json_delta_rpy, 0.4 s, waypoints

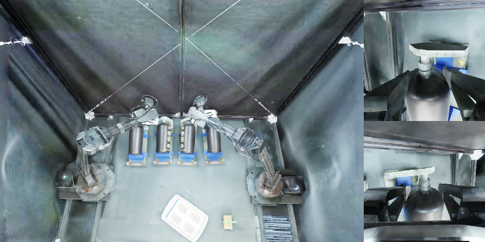R 340 -174 127, 21 -56 -80, -4 -83 56, 48. L 320 248 131, 20 50 -84, 9 -86 -49, 47. Camera -227 -1 1260, 45 0 -89, 2 -100 1

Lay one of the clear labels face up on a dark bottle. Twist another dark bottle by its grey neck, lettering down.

{"right": {"position": {"x": 0.6, "y": 0.9, "z": 6.2}, "rotation": {"roll": 0.5, "pitch": -0.7, "yaw": 0.0}, "grip": 0.79}, "left": {"position": {"x": 1.2, "y": -0.7, "z": 1.8}, "rotation": {"roll": 0.2, "pitch": -0.3, "yaw": -0.1}, "grip": 0.78}}
